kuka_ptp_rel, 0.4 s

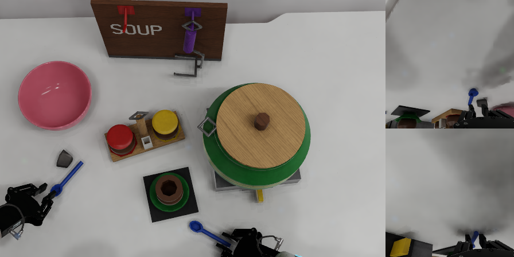R joints -1 93 -159 -85 -131 3 -29, 200 -57 14, 40 64 -66, -85 52 0, 19. L joints 11 -103 85 62 86 58 -260, 305 290 47, 58 -49 -65, 65 76 1, 19. Camera 99 11 1040, 31 -1 -95, -4 -100 0

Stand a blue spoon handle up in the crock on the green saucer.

R: PTP_REL {A1 0.35, A2 -0.67, A3 -1.48, A4 0.55, A5 0.38, A6 1.89, A7 0.31}
R: GRIP(0.0)
L: GRIP(18.5)
